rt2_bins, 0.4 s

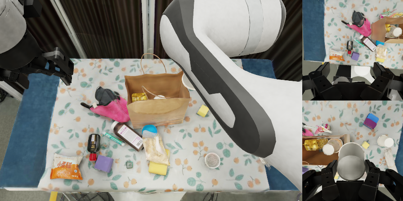R 532 -132 353, 0 0 -100, 14 -99 0, 54. L 404 221 464, 0 -1 -100, 14 -99 0, 85. Camera 200 -25 860, 40 4 -92, 6 -100 -2

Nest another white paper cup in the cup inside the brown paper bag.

0 121 176 129 128 128 128 94 128 128 128 128 128 128 1
